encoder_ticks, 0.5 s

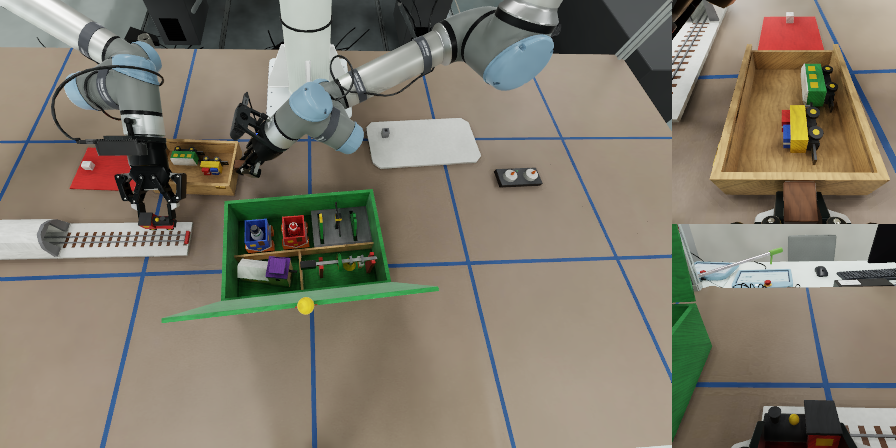R joints 21 -89 105 -50 54 73, 489 -351 85, 78 -1 -62, -1 -100 0, 62. L joints -18 -144 -62 -149 -110 5, 321 -185 37, -5 -64 -76, -100 7 0, 27. Camera 804 7 707, -41 7 -91, 6 100 5
2291,1034,3241,1481,2660,2876,62,1842,405,1343,351,797,2104,27

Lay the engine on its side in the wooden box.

2391,1025,3397,1268,2991,2855,22,1842,405,1343,351,797,2104,0
